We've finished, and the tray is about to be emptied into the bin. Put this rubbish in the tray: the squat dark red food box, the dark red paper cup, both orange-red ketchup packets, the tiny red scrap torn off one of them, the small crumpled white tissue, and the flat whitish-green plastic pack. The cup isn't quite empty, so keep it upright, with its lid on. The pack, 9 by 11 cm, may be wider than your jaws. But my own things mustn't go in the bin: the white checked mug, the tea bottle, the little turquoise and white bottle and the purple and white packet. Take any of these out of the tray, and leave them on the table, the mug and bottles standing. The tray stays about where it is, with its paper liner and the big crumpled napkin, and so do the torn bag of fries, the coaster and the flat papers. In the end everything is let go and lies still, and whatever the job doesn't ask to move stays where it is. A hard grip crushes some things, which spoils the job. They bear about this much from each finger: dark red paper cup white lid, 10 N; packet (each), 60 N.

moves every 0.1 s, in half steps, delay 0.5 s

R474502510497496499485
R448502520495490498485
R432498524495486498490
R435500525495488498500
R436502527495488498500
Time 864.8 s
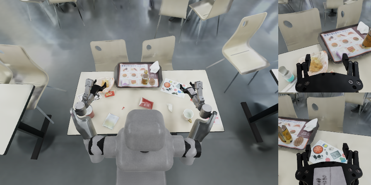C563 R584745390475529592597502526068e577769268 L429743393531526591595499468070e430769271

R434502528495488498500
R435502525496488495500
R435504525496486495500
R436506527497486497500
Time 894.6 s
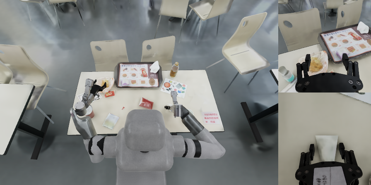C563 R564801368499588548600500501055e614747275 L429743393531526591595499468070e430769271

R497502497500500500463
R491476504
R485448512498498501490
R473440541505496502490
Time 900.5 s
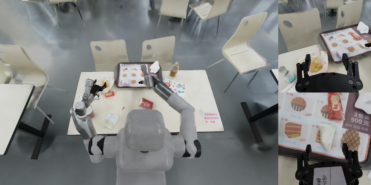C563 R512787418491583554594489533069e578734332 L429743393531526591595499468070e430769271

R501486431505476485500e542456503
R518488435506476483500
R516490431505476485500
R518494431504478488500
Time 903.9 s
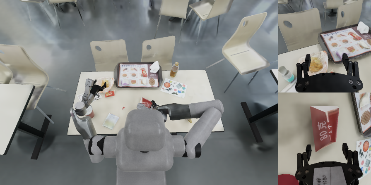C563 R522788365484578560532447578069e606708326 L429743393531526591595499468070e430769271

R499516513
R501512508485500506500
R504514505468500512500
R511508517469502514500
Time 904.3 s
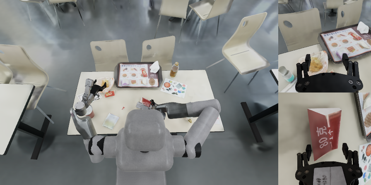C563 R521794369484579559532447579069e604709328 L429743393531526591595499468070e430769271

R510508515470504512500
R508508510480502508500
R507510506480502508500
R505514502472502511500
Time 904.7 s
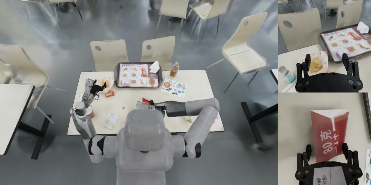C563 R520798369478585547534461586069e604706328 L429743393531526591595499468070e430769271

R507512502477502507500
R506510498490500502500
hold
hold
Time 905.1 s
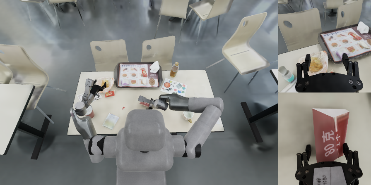C563 R520798371472590534536477590070e605703327 L429743393531526591595499468070e430769271

hold
R501500502500500500460
R501500502500500500460
R500500500500500500460
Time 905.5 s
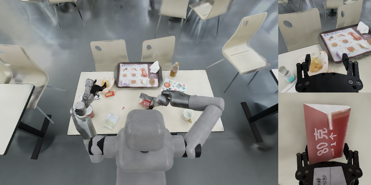C563 R521800371470592525537487592070e605701328 L429743393531526591595499468070e430769271

R502500499500500500460
R502500499500500500460
R500500500500500500460
R502472506
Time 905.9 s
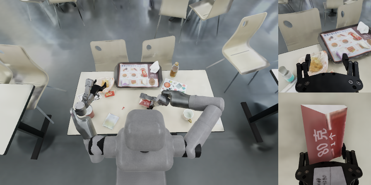C563 R521800371470592525538487592056e605701328 L429743393531526591595499468070e430769271

R505444513
R508440542507498502490
R511454560509496501490
R518478568508496499490
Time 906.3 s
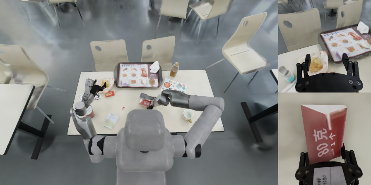C563 R521800371470592525537487592056e606700327 L429743393531526591595499468070e430769271

R519492572510496498490e493504505
R521500571508496499490e494512507
R518502568509496501490
R519496570511496500490
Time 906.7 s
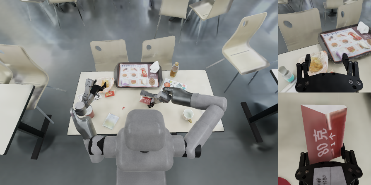C563 R523791377469591526536486592056e606697327 L429743393531526591595499468070e430769271

R518494568511494500490
R519486570513492499490
R521480569514492497490
R521482571516492496490
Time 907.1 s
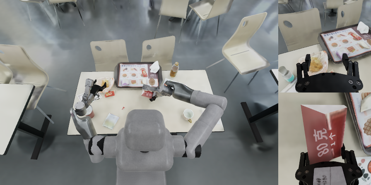C563 R527790391468590531532479593056e605696328 L429743393531526591595499468070e430769271

R519484572516492498490e490510508
R522492569516492496490e490516508
R520498567516492496490
R511500539507494497490
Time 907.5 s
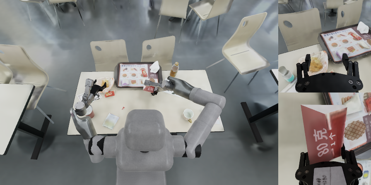C563 R531788406467587537525470592056e602696330 L429743393531526591595499468070e430769271

R511508532507496497490
R510516537509494496490
R513518538509496496490
R508512520506498498490
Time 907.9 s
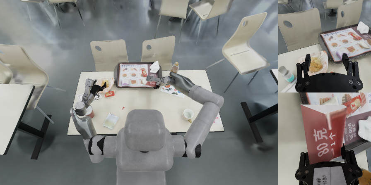C563 R535786420467583544518459590056e599697332 L429743393531526591595499468070e430769271

R504516509
R501520508
R500522506502498499490
R502516506
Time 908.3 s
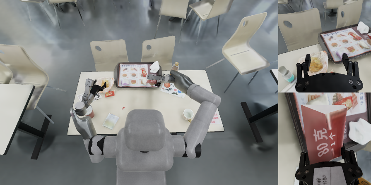C563 R537788426467581548514454588056e597699333 L429743393531526591595499468070e430769271

R501514504
R502514506
R500514506e498518501
R502514506502500499490e499520498
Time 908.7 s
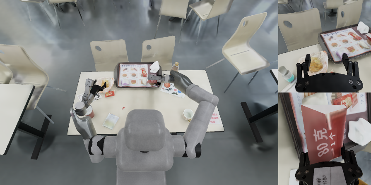C563 R537792427467581548513453587056e595701334 L429743393531526591595499468070e430769271

R499508503
hold
hold
hold
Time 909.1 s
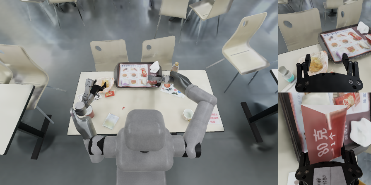C563 R538795428467581549512452587056e594704335 L429743393531526591595499468070e430769271

hold
hold
hold
hold
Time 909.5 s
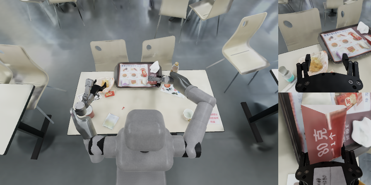C563 R538795428467581549512452587056e595705335 L429743393531526591595499468070e428768271

R504492494500500500514 L517518515491512506500
R506484489500500500514 L534536532483524511500
R515462479502500499512 L538542541480528514500
R521446470 L537542539482530515500
R526436468498506505500 L532538533486524514500
R526436468495512509500 L526534528488520513500
R525438471495514509500 L527530526489518511500
R523438470494516511500 L525530525489516511500
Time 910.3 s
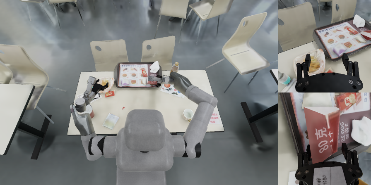C563 R539791425467581549512452587069e599702332 L435750399543538582588501453070e420765278

R525436471492518514500e543492457 L527532524491516510500
R528436472492518512500e541496456 L524530523491516510500
R525436471492520514500 L526532522491516510500
R524436469492520514500 L526534522493514509500
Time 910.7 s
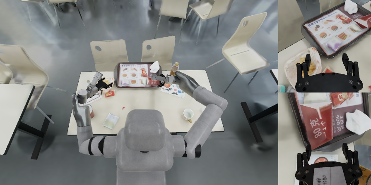C563 R545779419467581549523456587069e608697325 L441757404550549571581503441070e411759287

R524438473494520513500 L525534520494512507500
R512464487497510508500 L528540523491516510500
R502488495 L534546527487522511500e489462560
L534546532484526515500e488446573
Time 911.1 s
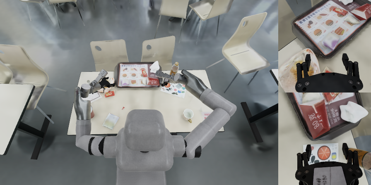C563 R551767413467581549539465585069e615694317 L447763409554557562573505432070e408755295

L526544533484528519500
L523534532486530520500
L522526530486530518500
L522524530486530518500e528430583
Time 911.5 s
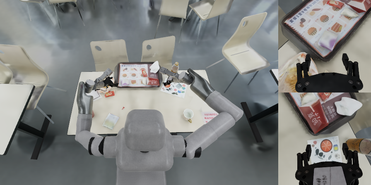C563 R553761410467580549546468583069e618693313 L453773413558565550563504422070e408749305

L520524529489526517500e534430575
L510516520494518513500
L511514513497510508500
L512518508498506505500
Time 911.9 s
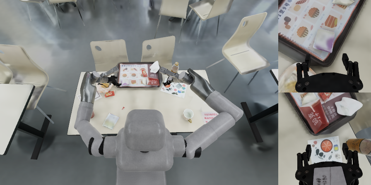C563 R553761410467581549546468583069e618693313 L458780419557577529544501410070e411738320

L513518506497506503500
L510514505497504503500e508478516
L509510505499504503500e503476514
L500512504500504506500
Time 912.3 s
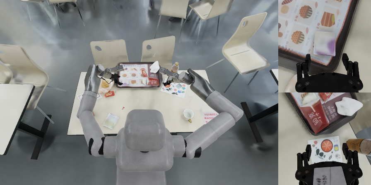C563 R553761410467581549546468583069e618693313 L460784422553582520534501406070e415731330

L502512506500502504500
L510510505499504503500
L506508504
L503502501
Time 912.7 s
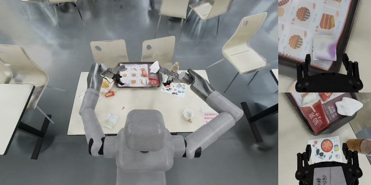C563 R553761410467581549546468583069e618693313 L463787423553583517530500405070e419728333

Le496490501
Le494490502
L494502500
hold
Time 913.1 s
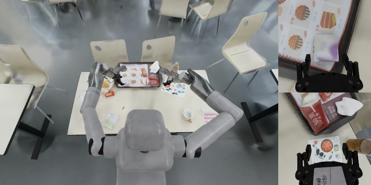C563 R553761410467581549546468583069e618693313 L464789424551584515529500404070e420726335

hold
hold
hold
hold
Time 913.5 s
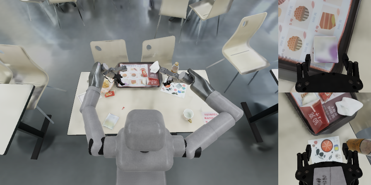C563 R553761410467581549546468583069e618693313 L464789424551585515529500404070e421725336

hold
hold
L517512506
L531522509500496500500
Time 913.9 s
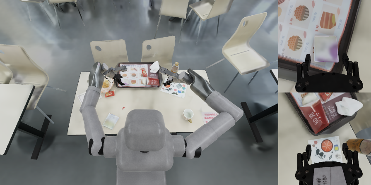C563 R553761410467581549546468583069e618693313 L464789424551585515529500404070e420725335

L540524508
L522516502
L513516501
L511518502
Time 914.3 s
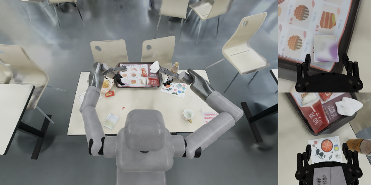C563 R553761410467581549546468583069e618693313 L464790425551585516529500404070e422725336

L515520500
L511518502
L509516501e509492505
L509514501e507492506
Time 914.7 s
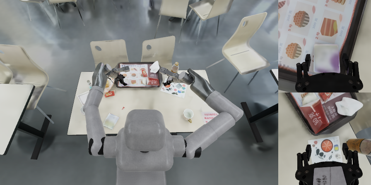C563 R553761410467581549546468583069e618693313 L469793426551584516530500405070e426726337

L504514500
L509512501
L509508501
L504504500
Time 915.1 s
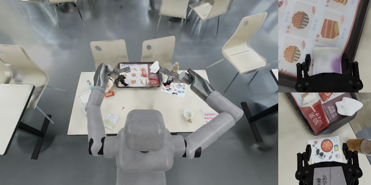C563 R553761410467581549546468583069e618693313 L472796426552584516531499405070e428726338

hold
hold
hold
hold
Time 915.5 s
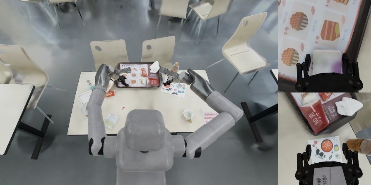C563 R553761410467581549546468583069e618693313 L472798427551585516530500405070e430725339

hold
hold
L500500500500500500460
L500500500500500500460
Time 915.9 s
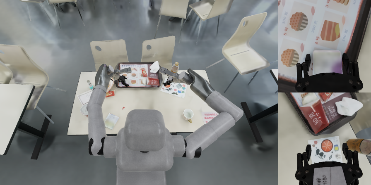C563 R553761410467581549546468583069e618693313 L473798427551585516530500405070e431725339

L500500500500500500460
L500500500500500500460
L500500500500500500460
L500500500500500500460
L505470496
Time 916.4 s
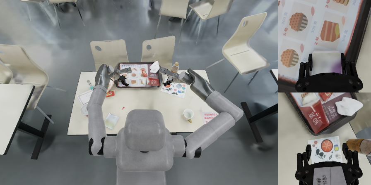C563 R553761410467581549546468583069e618693313 L473798427551585516530500405052e431725339

L508440493
L520442479
L531456471
L543480455
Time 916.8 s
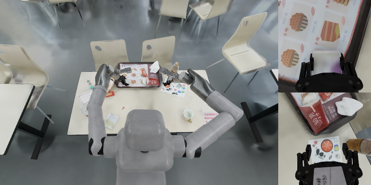C563 R553761410467581549546468583069e618693313 L473798427551585516530500405052e429725339

L547494449
L545498444
L544494442e470512479
L543494445e475512480
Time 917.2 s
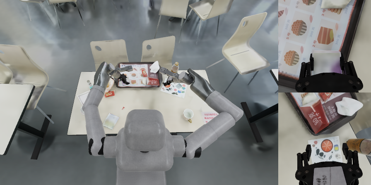C563 R553761410467581549546468583069e618693313 L477789423550585516531500405052e423725336

L540502443
L545508444
L545508446
L528506468
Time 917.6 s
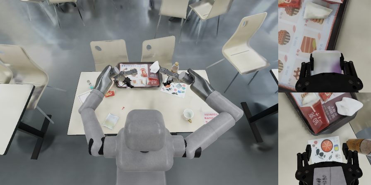C563 R553761410467581549546468583069e618693313 L488787411551584517531500405052e417730331

L522514474
L521520477
L527522470
L517512483
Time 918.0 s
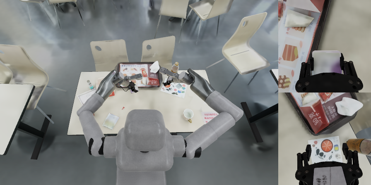C563 R553761410467581549546468583069e618693313 L496789401551585516530500405052e415733328

L510512492
L505516496
L505520496
L503518497
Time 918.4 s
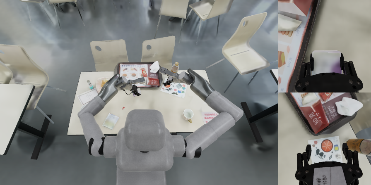C563 R553761410467581549546468583069e618693313 L500793396551585516530500405052e416737326

L501514497
L503514497
L503514497
L502514495
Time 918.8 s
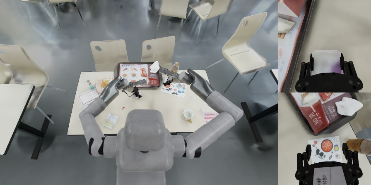C563 R553761410467581549546468583069e618693313 L502796395551585516530500405052e416739325

L501510497
L502506499
L500502500
hold
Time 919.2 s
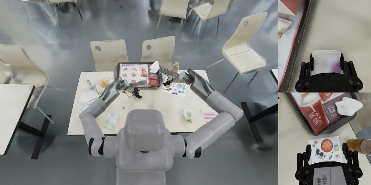C563 R553761410467581549546468583069e618693313 L502798395551584516530500405052e417740325

hold
L490484495500498500519
L478466494500498500519
L463456497499498503515
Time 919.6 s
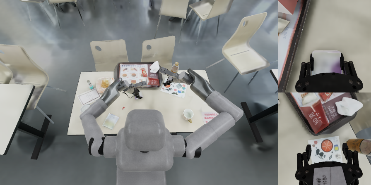C563 R553761410467581549546468583069e618693313 L502799395551585516530500405052e417740324

L451456500500498504500
L438468507499496509500
L431482510496494512500
L430490512496494512500
